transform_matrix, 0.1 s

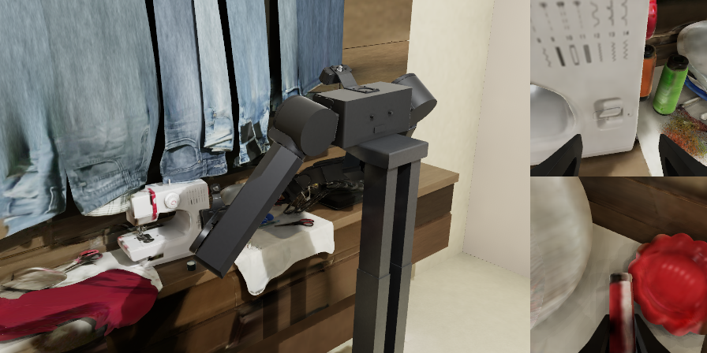R 596 -235 33, 63 33 -70, 47 -88 1, 18. L 430 191 144, 91 -24 -35, -26 -97 0, 56. Camera -986 1161 906, 72 -61 -34, -64 -76 0
right matrix: 0.616 0.475 0.628 0.596 0.337 -0.880 0.335 -0.235 0.712 0.005 -0.702 0.033; gripper: 0.018
left matrix: 0.335 -0.260 0.906 0.430 -0.091 -0.966 -0.243 0.191 0.938 -0.001 -0.347 0.144; gripper: 0.056

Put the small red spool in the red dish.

right matrix: 0.654 0.268 0.708 0.612 0.192 -0.963 0.187 -0.253 0.732 0.014 -0.681 0.039; gripper: 0.004
left matrix: 0.334 -0.260 0.906 0.430 -0.091 -0.966 -0.244 0.191 0.938 -0.001 -0.347 0.144; gripper: 0.058
